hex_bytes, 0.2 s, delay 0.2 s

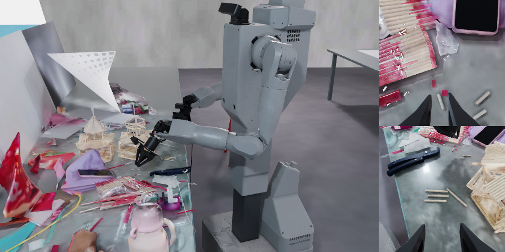R -69 754 2028, -33 47 -82, -93 -1 37, 39. L -247 818 1709, -57 76 -30, -47 0 88, 18. Camera 881, 0 34 94, 100 0 0

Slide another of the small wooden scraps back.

8008008008008008008F380C80C7FE7F0800809CA1
